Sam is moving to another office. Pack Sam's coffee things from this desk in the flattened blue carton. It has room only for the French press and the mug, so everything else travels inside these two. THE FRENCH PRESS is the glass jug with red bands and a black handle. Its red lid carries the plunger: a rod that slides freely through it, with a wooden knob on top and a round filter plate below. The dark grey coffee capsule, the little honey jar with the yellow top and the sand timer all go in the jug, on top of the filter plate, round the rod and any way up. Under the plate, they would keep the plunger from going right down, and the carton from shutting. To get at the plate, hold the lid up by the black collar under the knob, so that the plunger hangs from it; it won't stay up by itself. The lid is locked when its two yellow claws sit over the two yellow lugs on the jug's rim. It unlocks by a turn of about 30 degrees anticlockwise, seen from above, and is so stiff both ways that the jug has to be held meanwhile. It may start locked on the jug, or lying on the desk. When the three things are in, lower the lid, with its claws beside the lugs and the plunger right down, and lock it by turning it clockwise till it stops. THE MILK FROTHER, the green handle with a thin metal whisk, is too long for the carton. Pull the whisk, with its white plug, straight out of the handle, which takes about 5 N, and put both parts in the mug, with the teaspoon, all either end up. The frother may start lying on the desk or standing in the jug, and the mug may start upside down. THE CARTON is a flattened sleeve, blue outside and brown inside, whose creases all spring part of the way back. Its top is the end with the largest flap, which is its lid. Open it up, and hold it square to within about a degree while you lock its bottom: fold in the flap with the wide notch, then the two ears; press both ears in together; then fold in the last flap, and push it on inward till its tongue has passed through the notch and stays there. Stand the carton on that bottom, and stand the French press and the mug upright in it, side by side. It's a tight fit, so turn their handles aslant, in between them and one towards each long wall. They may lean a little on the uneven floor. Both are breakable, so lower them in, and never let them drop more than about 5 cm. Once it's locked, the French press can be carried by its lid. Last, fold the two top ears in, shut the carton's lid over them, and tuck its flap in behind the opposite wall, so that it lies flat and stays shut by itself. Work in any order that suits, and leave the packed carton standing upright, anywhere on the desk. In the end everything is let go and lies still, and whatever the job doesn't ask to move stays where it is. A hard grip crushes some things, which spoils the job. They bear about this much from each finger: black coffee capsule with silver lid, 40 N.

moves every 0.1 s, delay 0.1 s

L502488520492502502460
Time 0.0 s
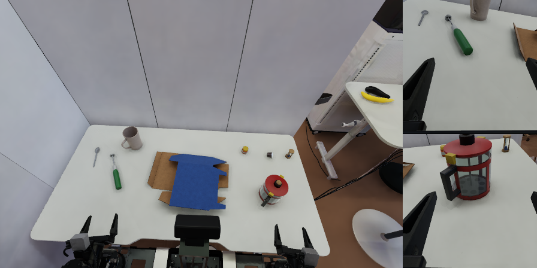C552 R587685291511503599599507489098 L415687302496506600599487505097

L503476539484503504460
L503480545482503504467
L503487542486503503486
L503491538489503503495
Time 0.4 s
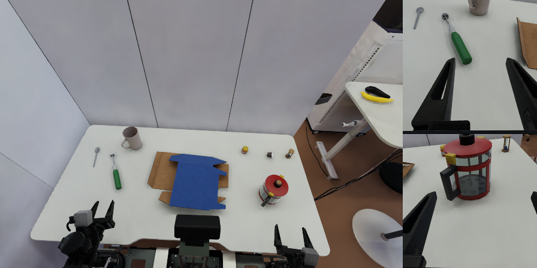C552 R587685291511503599599507489098 L416681313497521598600492505055

L502493527493502502500
L503493528495503501500
L503492533495503502500
L501492539494502502500
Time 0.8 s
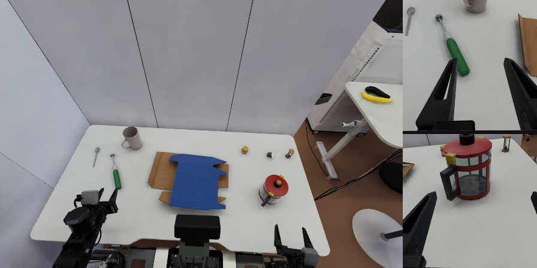C552 R587685291511503599599507489098 L418678326500533594600497501050

L502494528496502501500
L505494528500505504500
L509492532503509507500
L512496525505512509500
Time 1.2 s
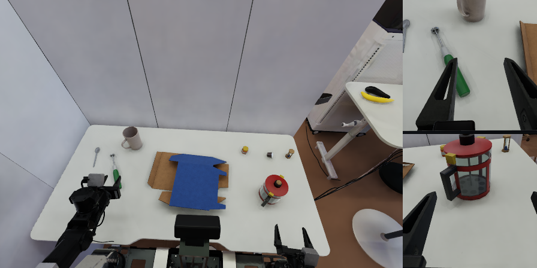C552 R587685291511503599599507489098 L419676338503536593600503496050

L513498513508514511500
L513500505509514511500
L512503503508513511500
L511504503508513511500
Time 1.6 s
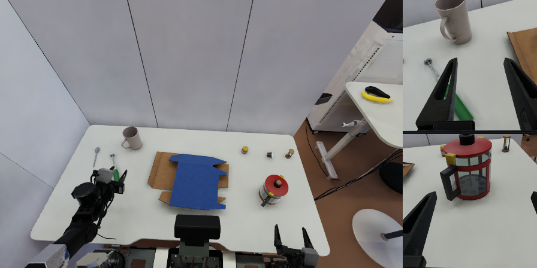C552 R587685291511503599599507489098 L424674343515527595596518480050

L510503502508514511500
L509505502508514511500
L508504503508513511500
L509506503507513511500
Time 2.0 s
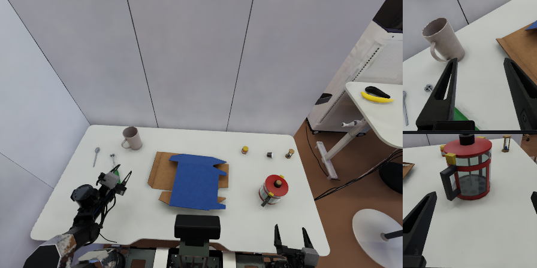C552 R587685291511503599599507489098 L430674344533517593584539463050

L509505502508513510500
L509505502508513510500
L509506502508513511500
L510506502508514511500
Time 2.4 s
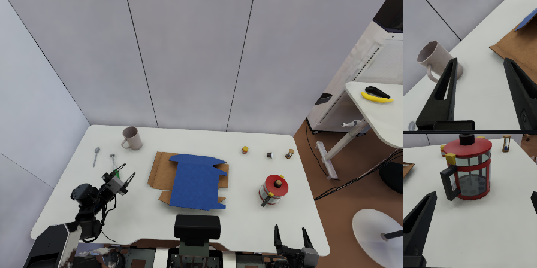C552 R587685291511503599599507489098 L434675344549511586568557454050

L510506503508514510500
L511506503509513510500
L512506504509513510500
L514507504509514510500
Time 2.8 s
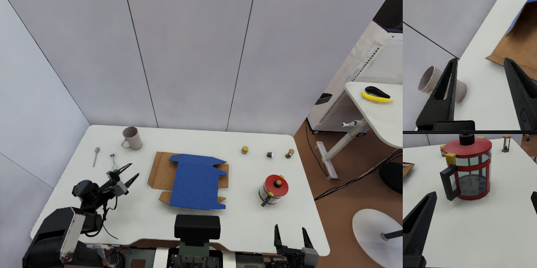C552 R587685291511503599599507489098 L438677345564509576548573451050

L515506504509514510500
L516505505510515511500
L518506505510515511500
L520508506509514510500
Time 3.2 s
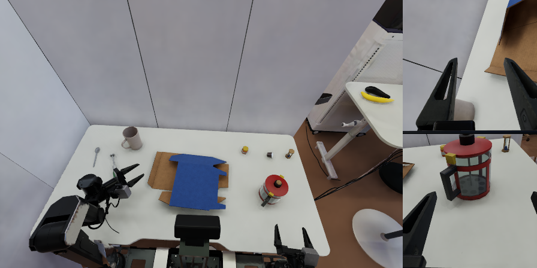C552 R587685291511503599599507489098 L444680346576509564526586456050

L522509505509515509500
L523510505509515510500
L524511506509514510500
L526511505509515510500
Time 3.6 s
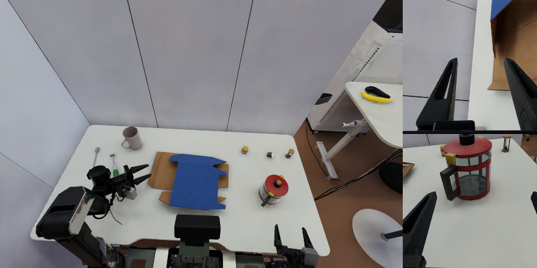C552 R587685291511503599599507489098 L452684347586513550504594467050

L527512505509516510500
L526512505508514509500
L524511505507512507500
L520510504505510506500
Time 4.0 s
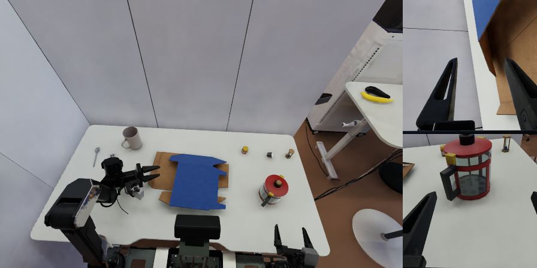C552 R587685291511503599599507489098 L462689349592520534486597481050

L516508503504508505500
L513506503504506504500
L511505502503505503500
L509504502502504502500
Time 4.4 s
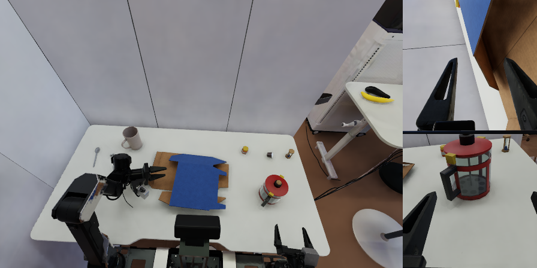C552 R587685291511503599599507489098 L467693349593524526478597490050

L508503502502504502500
L508504502502504503500
L508504501502504503500
L507503501502503502500
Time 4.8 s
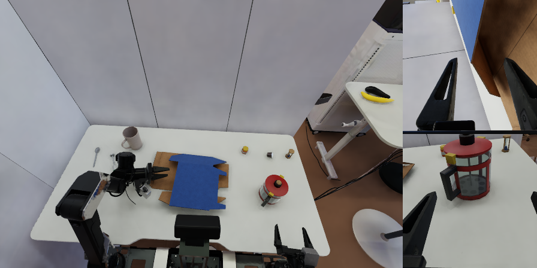C552 R587685291511503599599507489098 L470695350594527522474596494050

L505501501
L503500501
L502499500
hold
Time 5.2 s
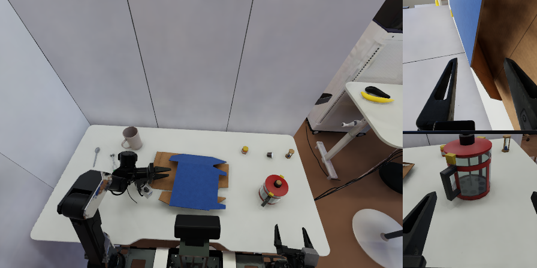C552 R587685291511503599599507489098 L471695350594528521472596496050

hold
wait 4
L506500500500503493500
L511500499501506487500
L515506497501508486500
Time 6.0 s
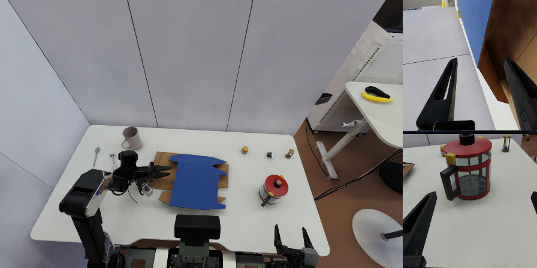C552 R587685291511503599599507489098 L473693351596521519479598498050

L517508496501509487500
L522507496500512491500
L524507496500514495500
L517502499501509497500
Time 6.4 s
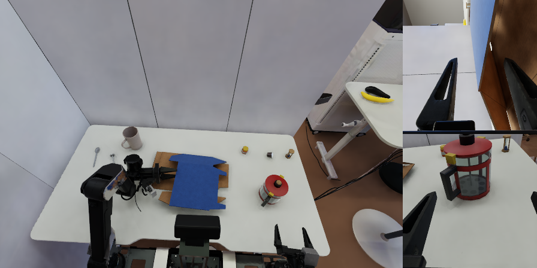C552 R587685291511503599599507489098 L480696349600506505494600498050

L514500501501505499500
L515500499500504499500
L516500499500503499500
L513501499500503500500
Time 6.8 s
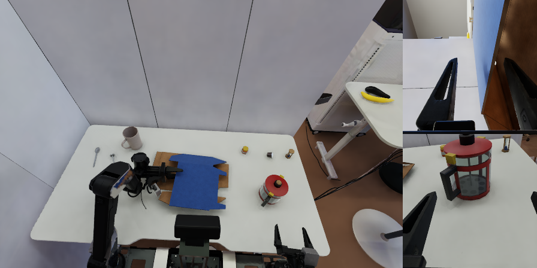C552 R587685291511503599599507489098 L487696349600503497497600499050

L509500499
L507500500
L507500500
L507500500
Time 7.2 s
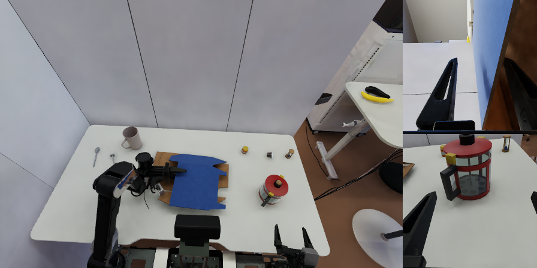C552 R587685291511503599599507489098 L490696348600504495496600499050

L508500499
L506500500
L503500500
hold
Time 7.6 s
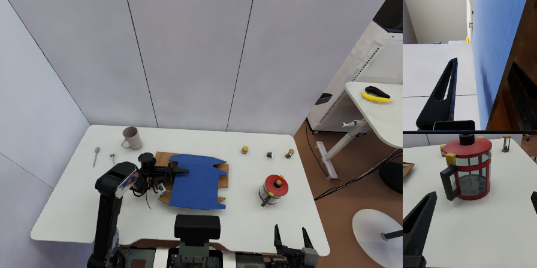C552 R587685291511503599599507489098 L493696348600504495496600499050

L500499500500500500460
L500499500501500500460
L500499500501500500465
L500500500500500500484
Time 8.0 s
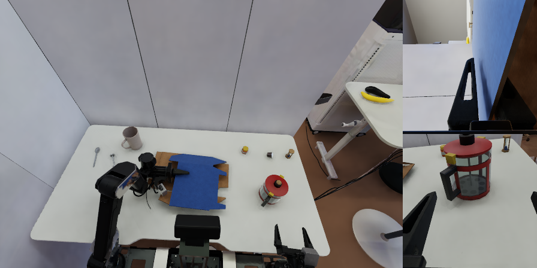C552 R587685291511503599599507489098 L493696348600504495496600499009

hold
hold
hold
hold
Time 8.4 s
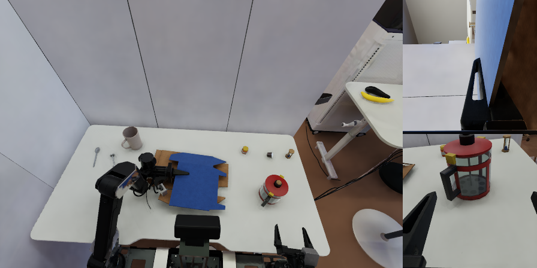C552 R587685291511503599599507489098 L493696348600504495496600500002

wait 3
L504499505500493500498
L508498511500485500498
L510497509501484500498
L511497507501485500498
L510496507500484501498
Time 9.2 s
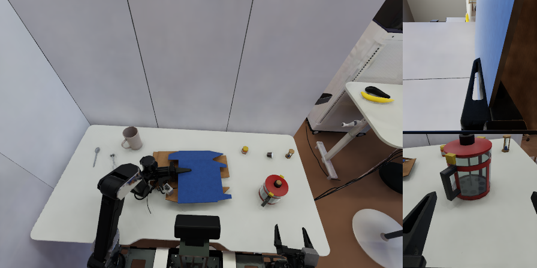C552 R587685291511503599599507489098 L496696354599505516496600499002

L510495507500484502498
L509495506500484502498
L510496506500485501498
L510497505500485500498
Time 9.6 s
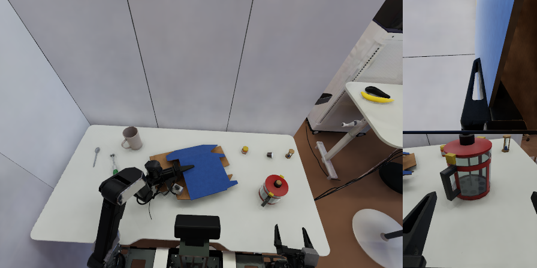C552 R587685291511503599599507489098 L499695358591508540493600497002

L509497506500484500498
L509497505501484500498
L509497505501485500498
L509497504501485499498
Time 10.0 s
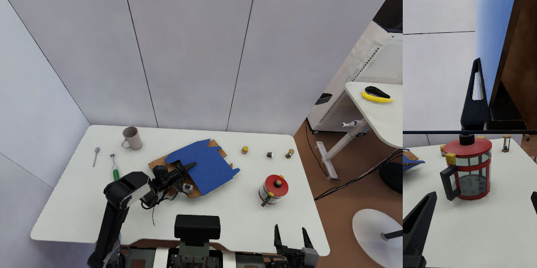C552 R587685291511503599599507489098 L501695362578509562493600495002

L508498505501484499498
L509498504501484499498
L509498504501485499498
L509499504502485499498
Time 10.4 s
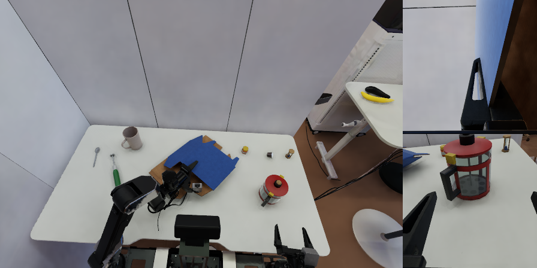C552 R587685291511503599599507489098 L503695364560509579494600494002

L507500504502484498498
L507501503502484498498
L507500503503485498498
L507500503503485498498
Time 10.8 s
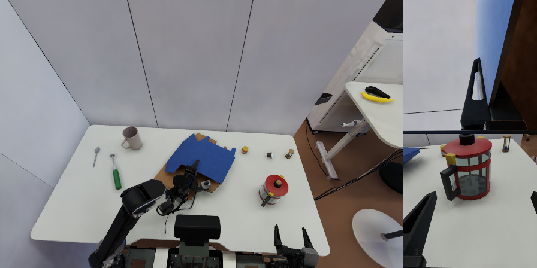C552 R587685291511503599599507489098 L504696366539506592497600495002

L506500502503484498498
L506501501503484499498
L505501501503484500498
L505500500502492500498
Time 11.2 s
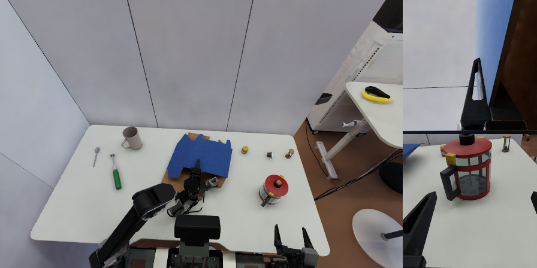C552 R587685291511503599599507489098 L505697368515502599499600498002

L505499500
L502498500
hold
hold
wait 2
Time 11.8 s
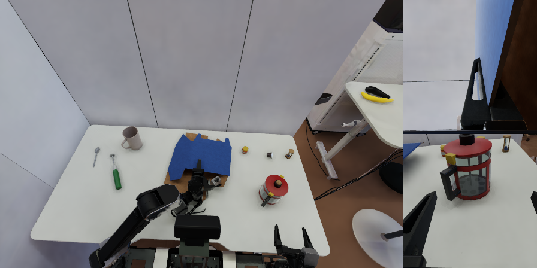C552 R587685291511503599599507489098 L506697368510501599499600499002

hold
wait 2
R499491512495499499460 L500500500500500499538
R498483524490499498460 L500500500500500499538
R497482532485498497468 L500500500500500500527
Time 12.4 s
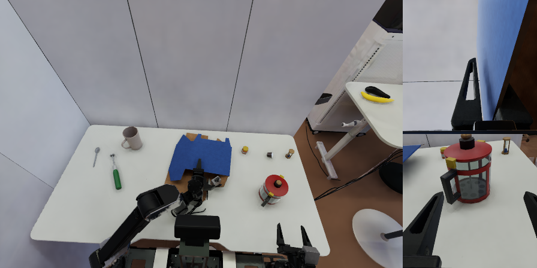C552 R587682293511504599599507489073 L506697368511501599499600499022

R499493524486499498487 L500501500500500500508
R498498527487498499500 L499501489
R497496533487498499500 L498500479498500500500
R499494539486498498500 L498501473497500501500
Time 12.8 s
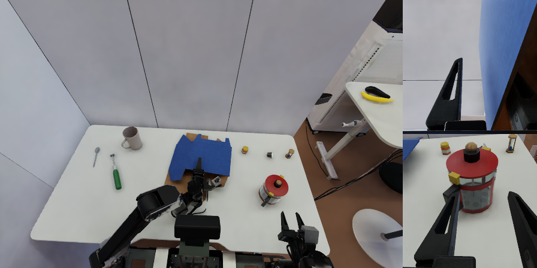C552 R586677303508517598600504491051 L506696365511500599500600500040

R503500528489501498500 L498500482
R503502529491502499500 L498501482494500501500
R499499534492499499500 L497501478491499501500
R497496540492497499500 L498496473490500502500
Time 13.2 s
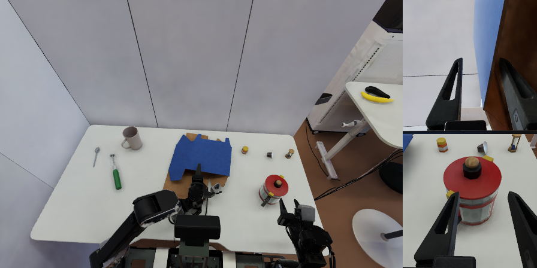C552 R587674314509528596600501491051 L505696357510506599500600494040

R499502529493499499500 L498497481493501502500
R495502528494500502500 L497496484491500502500
R489498532495500505500 L496498482486499502500
R488497528496499504500 L499493484489500502500
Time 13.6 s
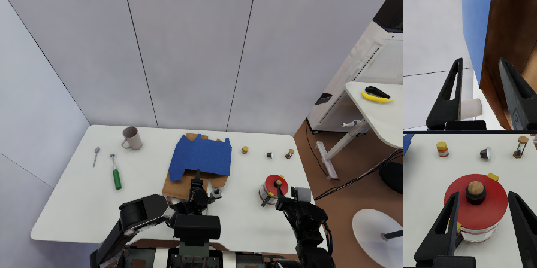C552 R586672325508533594600502491051 L504696349510521597498598479040

R484501517497500507500 L492479490496506500540
R480501509499502511500 L482474494500511499540
R476498506501501511500 L475472495501511498540
R470498505501501513500 L470475495501511498524
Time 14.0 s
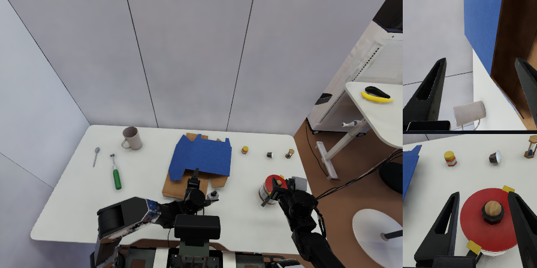C552 R582671331508535593598514486051 L501688345521527594496596474079

R466499505501501514500 L468478495502513499511
R469500505501499510500 L471483497502510499500
R465503506501500511500 L470488497502510499500
R460504507501503515500 L470492496502515500500
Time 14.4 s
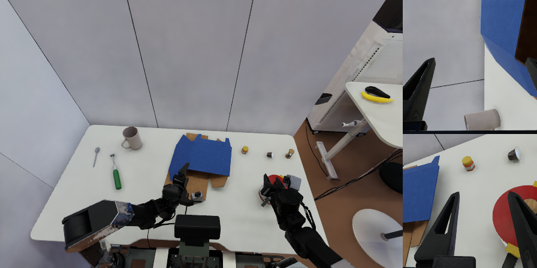C552 R574669334508533594593533481051 L492679343540524589494597477096

R465505505500499510500 L474496498501508500500
R464508504500498508500 L477499500501506499500
R463508506501502512500 L483504497501513500500
R464509505500500510500 L480505499501509501500
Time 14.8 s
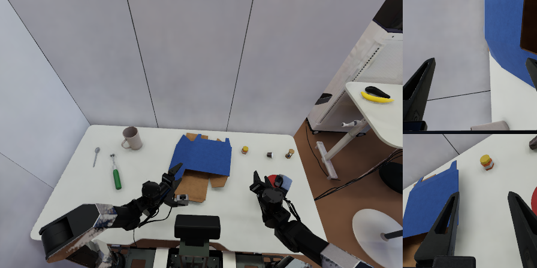C552 R563670336508530595584550477051 L485677342556521580491598480096

R462511505499500509500 L482505499501508500500
R460511506500503511500 L487507498501511500500
R459511506500502510500 L486509499501509500500
R458514506499501509500 L487509499500509500500
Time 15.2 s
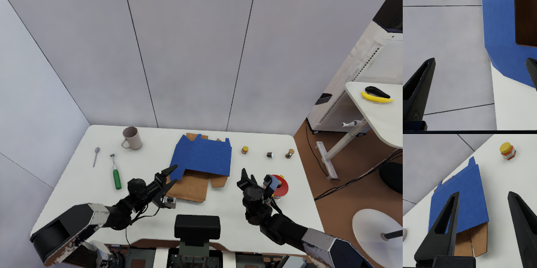C552 R551672339508529595572564474051 L481678341569518570490598485096

R457514506500502510500 L488511498500510500500
R457514506500502510500 L488511499500510500500
R456516505500502510500 L488512499500511500500
R457515505500502510500 L487511499500511500500
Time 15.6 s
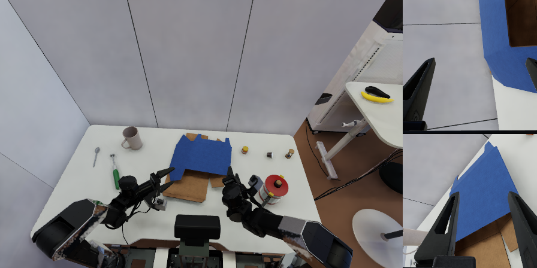C552 R537674342509528596558576472051 L478680339581515556489599488096

R459515504499502509500 L486511500500509500500
R460517504499503510500 L484512500501510500500
R460518504500503512500 L483513499501512500500
R467517502500502509500 L484512501499509500500
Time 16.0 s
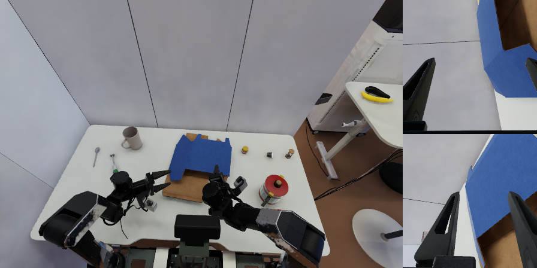C552 R523677345509527596541587471051 L474683337591513540489599493096

R469521501499503510500 L482511501500511500500
R467522501500504514500 L479511499502514500500
R476518501500502507500 L484509503500507500500
R480521500499502506500 L492504505
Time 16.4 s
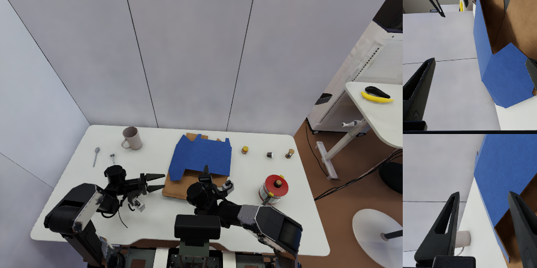C552 R512683347509527596523593471051 L467686336597512523488599498096

R483520500500504510500 L498501502
R482520500500503509500
R488516499500501504500
R491513499500501503500 L499502500
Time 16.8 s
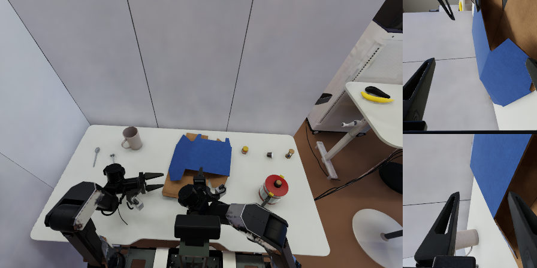C552 R507688347510528596509595471051 L466687337597512522488599497096

R493512499500502505500
R493512499500502505500
R493511499500501504500
R494509499500501504500
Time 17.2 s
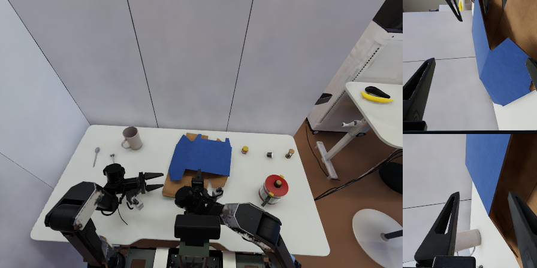C552 R504692347511528595502596472051 L466687337597512522488599497096

R494508499501501504500
R494508499501501503500
R495509499500501503500
R496506499
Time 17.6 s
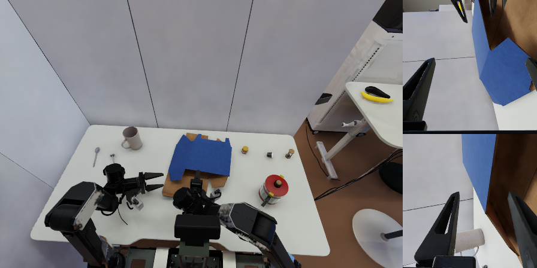C552 R503695347511527596496596473051 L466687337597512522488599497096

R498503499
hold
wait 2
R501502504508500499500
R504502509517499498500
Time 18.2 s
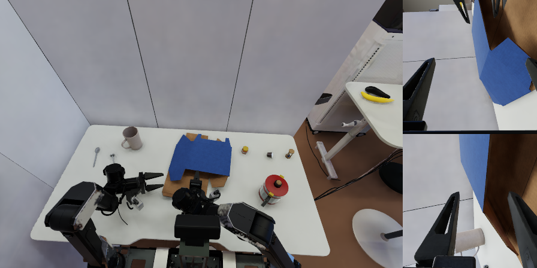C552 R502694348511525596495597475051 L466687337597512522488599497096

R506510517517500497500
R508513526517501496500
R509514531511502497500
R508518529504502498500
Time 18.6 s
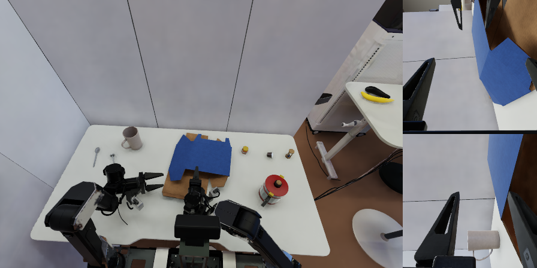C552 R502693353509503600498600498051 L466687337597512522488599497096

R506512524
R505504519
R504501513
R504501511
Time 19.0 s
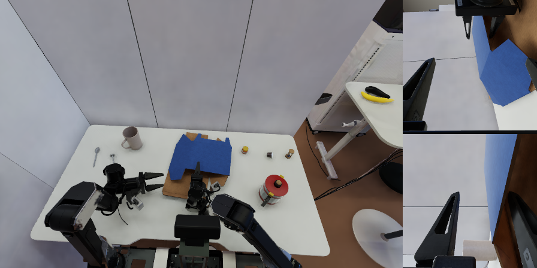C552 R504696361510500599499600500051 L466687337597512522488599497096

R503501510
R502501511
R502501511
R503501510
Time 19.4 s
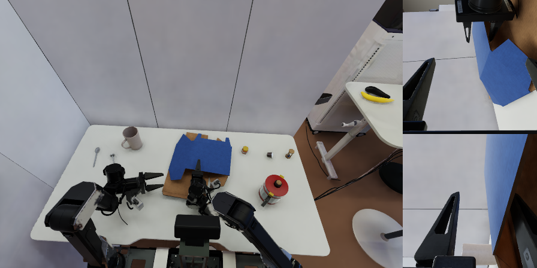C552 R504696364510500599499600500051 L466687337597512522488599497096

R503501509
R503500507
R502500504
R502500502500500499460
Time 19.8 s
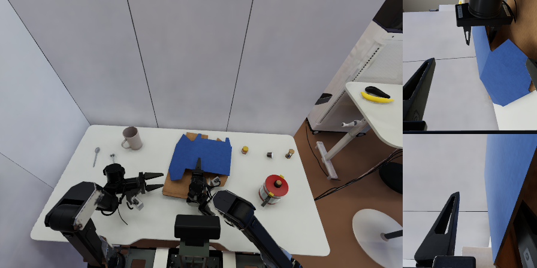C552 R504696366510500599500600500051 L466687337597512522488599497096

R501501502500500500460
R501500502500501500465
R502500502500501500484
R502499502
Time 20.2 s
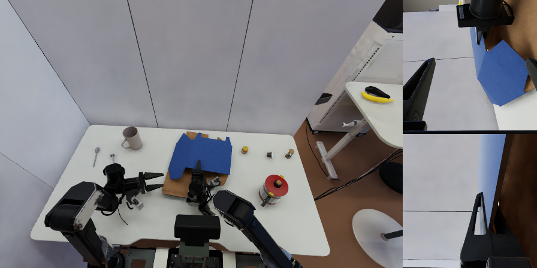C552 R504697366510501599500600499003 L466687337597512522488599497096

R501498501
hold
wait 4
R501495499500494495499
R501491499500488489499
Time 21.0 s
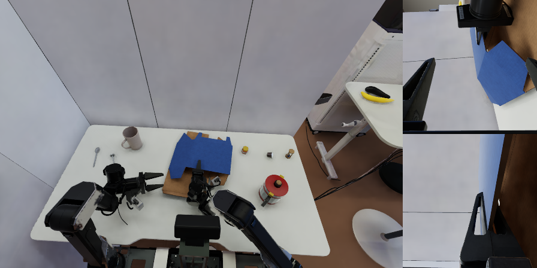C552 R504697367509501600502600499003 L466687337597512522488599497096

R505486499500487488499
R506483499500488489499
R506483499501488488499
R506482499502487488499
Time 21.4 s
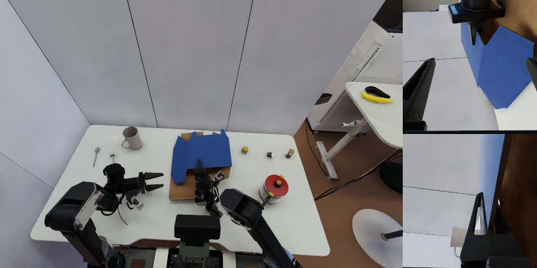C552 R504693366490501599518598501003 L466687337597512522488599497096

R507483500502487488499
R508483500502488488499
R508484500503488488499
R507484500504488488499
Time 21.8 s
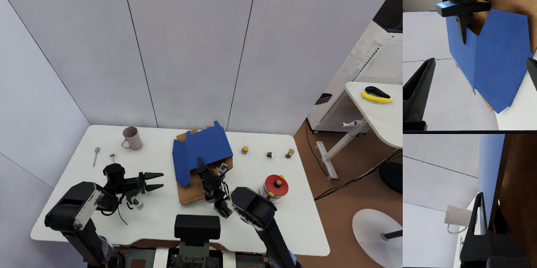C552 R504687365470502595534594509003 L466687337597512522488599497096

R508485500504488489499
R508486500505488489499
R508487500506488489499
R508488500506488489499
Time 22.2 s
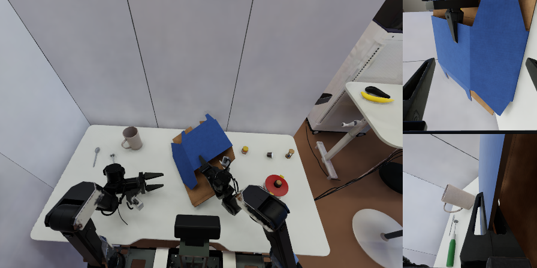C552 R505682364452503588546586522003 L466687337597512522488599497096

R508489501506489489499
R508489501507489490499
R508491501507488490499
R508492501507488490499
